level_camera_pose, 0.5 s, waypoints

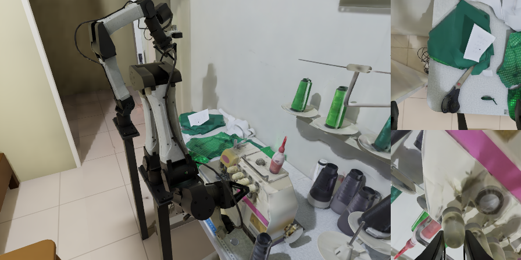R 132 470 467, 92 17 36, -38 67 64, 19. L -124 262 1161, 40 89 21, 50 -2 -86, 98. Camera 659, 0 51 86, 100 0 0
R533618367592517536462567564019 L469566540540589521550498414098

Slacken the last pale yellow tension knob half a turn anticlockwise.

R525616370595517526470571564029
